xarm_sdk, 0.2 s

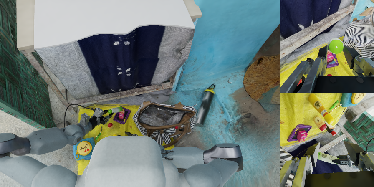R 324 73 177, 54 69 -48, -44 72 54, 58. L 456 143 220, 61 -58 -54, -61 -78 15, 33. Camera -2 -21 1483, 42 -1 -91, -1 -100 1
right.set_servo_cartesian([324.3, 73.0, 177.1, 131.8, 43.8, 173.8])
right.set_gripper_position(482)
left.set_servo_cartesian([455.8, 143.4, 219.9, 164.3, -55.6, -24.8])
left.set_gripper_position(276)

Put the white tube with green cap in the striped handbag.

right.set_servo_cartesian([346.4, 69.7, 232.3, 126.3, 23.2, 162.0])
right.set_gripper_position(487)
left.set_servo_cartesian([425.1, 139.4, 236.6, 157.8, -70.8, -27.6])
left.set_gripper_position(133)
